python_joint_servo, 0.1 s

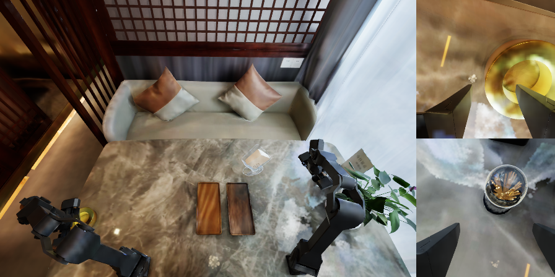R joints -18 111 79 -42 23 53, 376 -506 68, 13 -46 -88, -96 -26 0, 74. L joints 65 102 70 -57 0 -40, 138 598 54, 1 2 -100, 97 25 2, 45. Camera -42 61 877, 63 -2 -78, -1 -100 2
right.servo_j([-0.322, 1.932, 1.385, -0.731, 0.404, 0.923])
right.gripper.move(0.074)
left.servo_j([1.128, 1.782, 1.227, -0.991, 0.005, -0.690])
left.gripper.move(0.045)

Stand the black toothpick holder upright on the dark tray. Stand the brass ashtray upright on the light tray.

right.servo_j([-0.347, 1.943, 1.361, -0.686, 0.398, 0.900])
left.servo_j([1.127, 1.791, 1.213, -0.973, 0.005, -0.691])
left.gripper.move(0.046)
